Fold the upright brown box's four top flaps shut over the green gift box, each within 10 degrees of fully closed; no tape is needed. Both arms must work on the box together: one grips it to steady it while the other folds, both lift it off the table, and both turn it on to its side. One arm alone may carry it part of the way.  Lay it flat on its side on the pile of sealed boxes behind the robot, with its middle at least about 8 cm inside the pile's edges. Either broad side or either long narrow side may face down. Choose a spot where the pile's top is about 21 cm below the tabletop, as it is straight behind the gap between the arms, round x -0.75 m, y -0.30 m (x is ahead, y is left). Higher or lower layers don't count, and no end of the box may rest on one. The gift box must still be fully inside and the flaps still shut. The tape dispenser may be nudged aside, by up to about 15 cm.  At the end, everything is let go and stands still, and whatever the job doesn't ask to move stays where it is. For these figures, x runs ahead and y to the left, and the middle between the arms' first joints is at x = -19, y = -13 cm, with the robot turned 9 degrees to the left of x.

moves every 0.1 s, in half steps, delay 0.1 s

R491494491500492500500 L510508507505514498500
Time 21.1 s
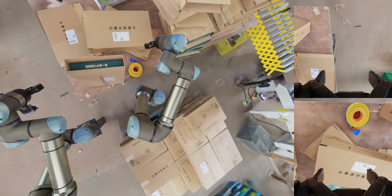C577 R548696357477587544411500454088 L376699271480589541411501454088

R482486481499484497500 L517518515509526495500
R469474468499472497500 L529530524514542493500
R463468461498466495500 L533534528517550492500
R456466456498460495500 L539538531519556493500
R455464453498458495500 L539538531518556490500
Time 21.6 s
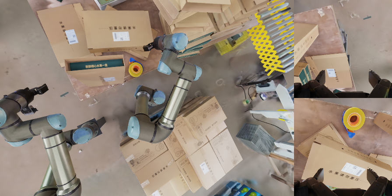C577 R543691351472588538421501439088 L382704275496585552402508480088

R455466455498458495500 L539540531518556490500
R456464456498458495500 L539540531518556490500
R455466455498458495500 L539538529519556491500
R457466454498460495500 L539538529519554491500
R455466453497460497500 L538538528519554491500
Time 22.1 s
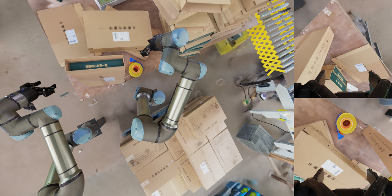C577 R533684341465590526445503417088 L391713282528576559405514526088

R457464454498460495500 L538538528519556493500
R457464454498458495500 L538538528517556492500
R455466453498458495500 L538538528518556490500
R455466453496458494500 L538536528518556490500
R457466454496458494500 L538536528519556491500
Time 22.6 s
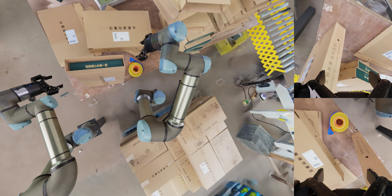C577 R523676330462592512474503403088 L400721289557565550426514566088

R457464454498458495500 L538536528519556491500
R457466454497458497500 L538536526519556491500
R458468457497462497500 L538536528519554491500
R461470460498464495500 L538536528519554491500
R470476469500472496500 L531530523515544491500
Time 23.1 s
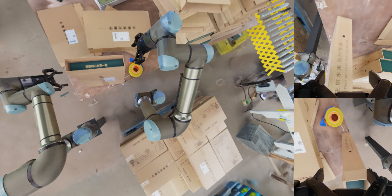C577 R513668319464593498506501400088 L408730295579554529463505593088

R478482477499478497500 L523522517511536494500
R490492489498490499500 L512512508505518498500
R495496496 L505504504503508499500
hold
hold
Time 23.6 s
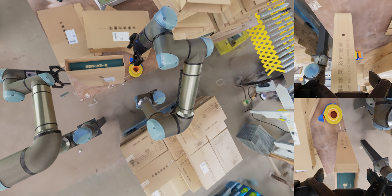C577 R510665316466594494518500402088 L412734297585550516482500598088

hold
hold
R501506498500500500460 L525508503
R503512495500500500460 L548514505
R502520492500500500460 L574526506
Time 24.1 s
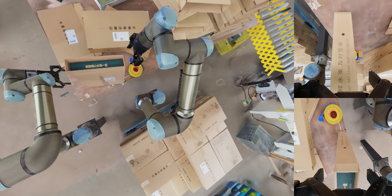C577 R510666315466594493518500402080 L414734298585550516482500598088

R502522492500502500460 L575528508500502500500
R499526493500502500460 L571532508
R499528493500502500460 L562532509
R496528494500500500461 L549528507
R495526496502500501476 L541524506
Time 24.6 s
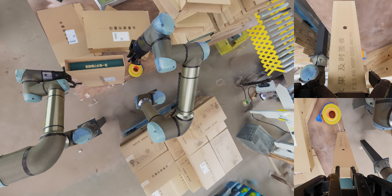C577 R510671314466594494517499401017 L430741300585550515483500599088

R493522497502500501491 L523514502
R495520497 L511508501
R495516497 L503502499500500500460
R496514498 L502502501500500500460
R496508498 L503502499500500500460
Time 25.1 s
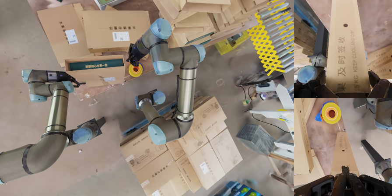C577 R508676313466594494517500401000 L434743300585550515483500599080

L500502500500500500460
L500502500500500500460
L500502500500500500460
hold
R487500499
R476500495
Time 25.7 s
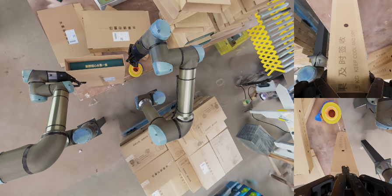C577 R508676313466594494517500401000 L434743300585550515483500598074

R463504494
R459508494
R454516494
R452520494
R453520492
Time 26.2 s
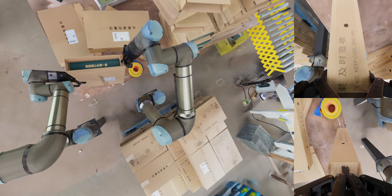C577 R499678312466594494517500401000 L434743300585550515483500598074

R453514492
R442502491
R434492490
R412476486
R397468484
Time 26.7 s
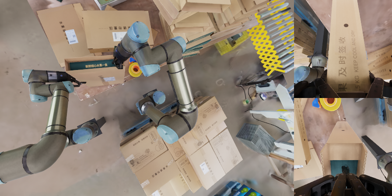C577 R486679309466594494517500401000 L434743300585550515483500598074

R373464479499500502500
R363466477
R352470476
R351474475499500502500
R351484475
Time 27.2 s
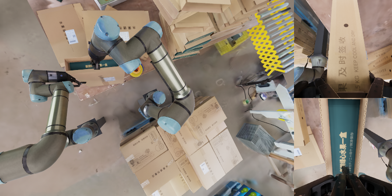C577 R457671304465593494517500401000 L434743300585550515483500598074

R353490474
R365496478501500503500
R377498481
R406504485
R422506488
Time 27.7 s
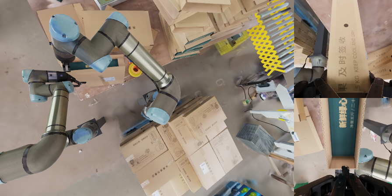C577 R426669299463593494517500401000 L434743300585550515483500598074

R451518493
R465524495
R491532500
R504536502
R523526506
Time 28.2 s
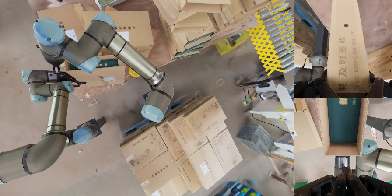C577 R417674297463593494517500401000 L434743300585550515483500598074

R534512507
R542506508
R542510508
R542514510
R542516510
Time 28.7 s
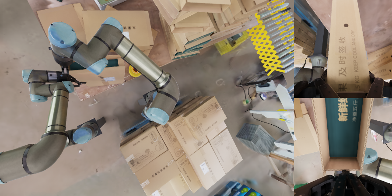C577 R425678298463593494517500401000 L434743300585550515483500598074

R544514509
R546508510
R552496511
R560484512
R582466513502500492500
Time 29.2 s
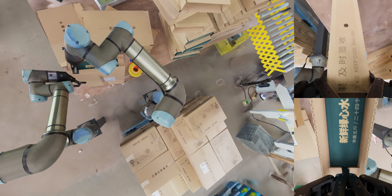C577 R435680301463593494517500401000 L434743300585550515483500598074

R595454517501500483500
R613452521506500468540
R622460523508500458540
R626478523509500451540
R623492525508500449540
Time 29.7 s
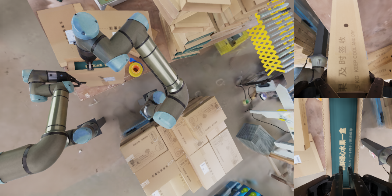C577 R459671304483599497517500401018 L434743300585550515483500598074

R606504522508500449540
R590506519509500451540
R563508511508500459540
R547506508506500468529
R520504505504500482517
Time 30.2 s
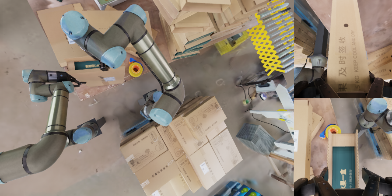C577 R480671308520598503517500401077 L434743300585550515483500598074

R507500503502500492505
hold
hold
hold
hold
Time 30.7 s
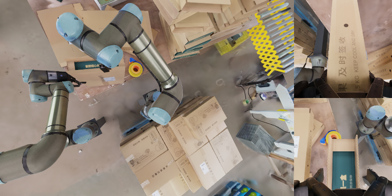C577 R482672309526597504517500401088 L434743300585550515483500598074

R502514505
R505528509
R504538506
R503532503
R503522499499502502480
R503512499499502502480
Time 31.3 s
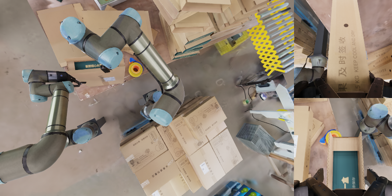C577 R482678310526596504517500401088 L434743300585550515483500598074

R502504496500500500461
R501502498500500500475
R502502496500500500461
R502504496500500500474
R501506498500500500463
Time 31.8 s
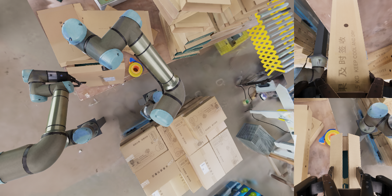C577 R483679309526597504517499401042 L434743300585550515483500598074

R500510500500500500475
R500508500500500500482
R502506501
hold
R501502498
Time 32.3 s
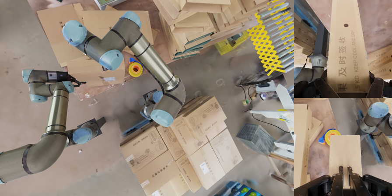C577 R483681309526596504517499401011 L434743300585550515483500598074

R501498498502500501540
R501498498502502501540
R502498501500502500540
R500498500499500502540
R500498500499500502540
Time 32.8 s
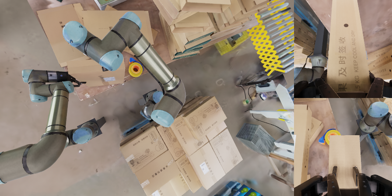C577 R483680309526597504516500401040 L434743300585550515483500598074

R500500500500500500540
R502506501500500500530
R502512501500500500518
R499532502500500500506
R500544500
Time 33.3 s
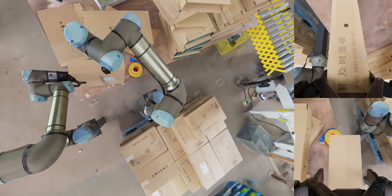C577 R483682309526597504517500401088 L434743300585550515483500598074

R500548500
R501538498
R500522500
R500512500
R500502500500500500460
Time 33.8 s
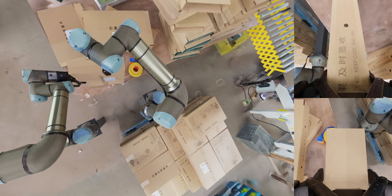C577 R483690309526597504516500401088 L434743300585550515483500598074

R500502500500500500460
R500500500500500500460
R500500500502500501460
R500500500502500501460
R500500500502500501460
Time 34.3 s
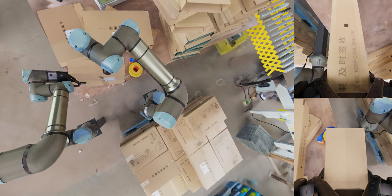C577 R483691309526596504516500401074 L434743300585550515483500598074

hold
hold
R500480500 L500482500
R500462500 L500464500
R508442502498500510490 L495428497498500508490
R516438503497500516490 L489412495497500516490
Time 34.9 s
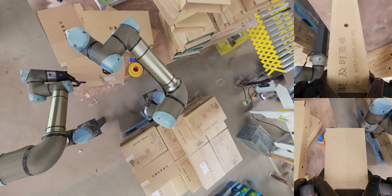C577 R483687309526597504516500401074 L434739300585550515483500599074

R529460504495498531490 L481406493496500529490
R533484504494498537490 L477416494494500537490
R537506506492498542490 L476422491492500541490
R533510504492500541490 L477424492492498541490
R531518503492500541490 L481426493492498541490
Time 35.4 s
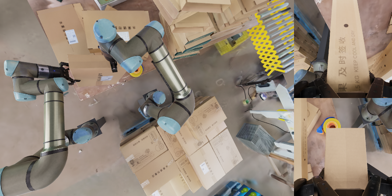C577 R489682310501600499517499402074 L429721299570570512482501598074

R529522504492500541490 L483428494494498541490
R524530505492498542490 L485430493492500541490
R521534503492498542490 L487434494492500541490
R500500500500500500490 L500500500500500500490
R500500500500500500490 L500500500500500500490
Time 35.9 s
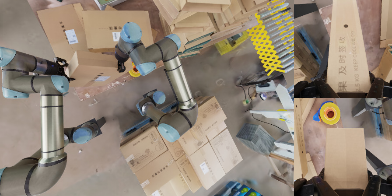C577 R493685310484599496518499402074 L425709297549587508481502598075

R510514502494500513490 L501484503499500511490
R497494503499498513490 L501486503501500507490
R492488498 L504504500
R492488498 L504496502
R494490499 L504496502
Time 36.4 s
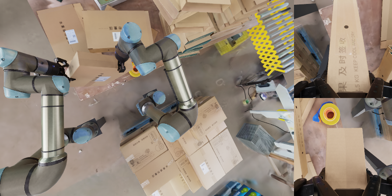C577 R493685311482598495518498402074 L425709298547588507481502598074

R496496498 L504496502
R496498500 L504496502
R496498498 L504496502
R498504499499500506490 L502488501500500504490
R502512501497500512490 L501482498498500510490
R506524501496498522490 L499472497498500519490
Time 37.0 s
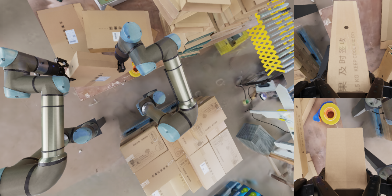C577 R493686310480598495518498402074 L425708297545589507481502598074

R506532501494498528490 L499466497495500524490
R507540499495498531490 L501460498496500529490
R504542500495500531490 L501460498496500529490
R503544499495500531490 L504464500497500530490
R500544500494500532490 L504462500497500530490
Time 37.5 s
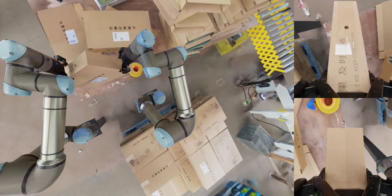C577 R495694311461592491519498402074 L424702297525597503481502598074

R496546498494498532490 L505464498496500529490
R495546497494500532490 L507464499496500527490
R493548497494500532490 L509468500496500529490
R490548498494500532490 L511468501496500529490
R486550496494498532490 L511472501496500529490
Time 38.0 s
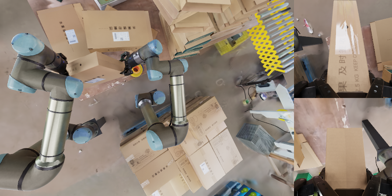C577 R495705310440579486519498402074 L425695296502600499480502598074

R485548495494498532490 L513472501496500529490
R482548496494500532490 L513474501496500529490
R480548495494500532490 L514474502496500529490
R476550495495500531490 L514480502496500529490
R474550495495500531490 L514480502496500529490
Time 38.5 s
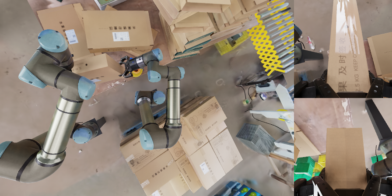C577 R492718309423561482521498402074 L426690296478597494479501598074

R469548495494500532490 L514482502496500529490
R469548495496500533490 L516482503496500529490
R468546494494500532490 L516486503496500529490
R466546493495500531490 L518488504496500529490
R469536497495500524490 L514492502498498523490
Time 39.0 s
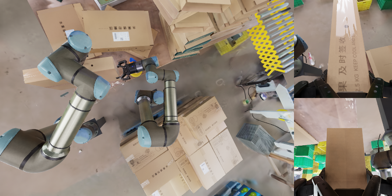C577 R485729308411540480522499402074 L429686296455589490479501598074

R473528496497500521490 L513492501498500519490
R486512498499500511490 L508496502500500509490
R494504499499500506490 L507498503
L504500502
L504500502
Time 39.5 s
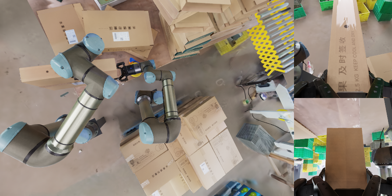C577 R482734307407530479522500402074 L430685296446583488479500598074

R499496502 L503500503
R499496502 L503500503
R499496502 L503500503
R499496502 L503500503
R499496502500502500514 L503500503
R499496502500502500514 L503500503
R529486509500502500514 L504500502
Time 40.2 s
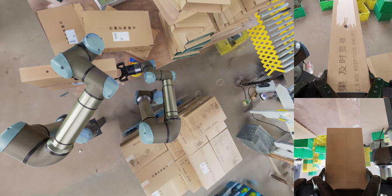C577 R482734307407530479522499402075 L430685296446583488479500598074

R557480515499500502511
R581460539503500495500
R585452554503500488500
R566438585506500477500 L508498493500506500490
R544434601508500468500 L518498484501512498490
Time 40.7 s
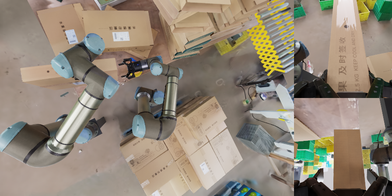C577 R495727314409535480522499402088 L431685296446584489479500598074

R524428615509500462500 L537500467499526497490
R524428615509500462500 L550500457499534497490
R524428615507500461500 L565500444499544497490
R524428615509500462500 L571498442501548498490
R523430612509500462500 L577502432501552498490
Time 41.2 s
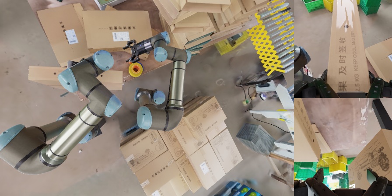C577 R502711339423561483522499402088 L441685287446584501502500600074

R523432612508500464500 L579502428501552498490
R518444590505500469500 L581506419501552498490
R515456568504500478500 L581508414501550498490
R506480534502500490500 L584514402500550500490
R502492514 L587516397499550497490
